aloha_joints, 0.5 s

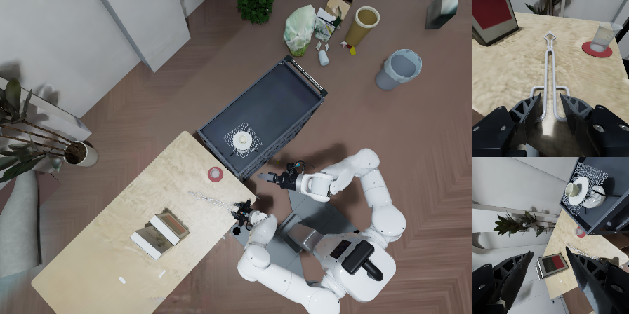R joints -29 -51 42 -124 144 -33 -69, 488 3 397, 75 46 -47, -37 -30 -88, 57. L joints 177 72 -119 -98 -156 -47 45, 472 202 10, 66 30 -69, 42 -91 0, 33. Camera 493 166 1544, 12 -12 -99, -71 -71 0
[3.093, 1.253, -2.079, -1.706, -2.718, -0.829, 0.784, 0.43, -0.511, -0.898, 0.740, -2.169, 2.514, -0.567, -1.196, 0.73]

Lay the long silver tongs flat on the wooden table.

[2.878, 1.197, -2.063, -1.940, -2.726, -0.830, 0.853, 0.63, -0.511, -0.898, 0.740, -2.169, 2.514, -0.567, -1.196, 0.75]
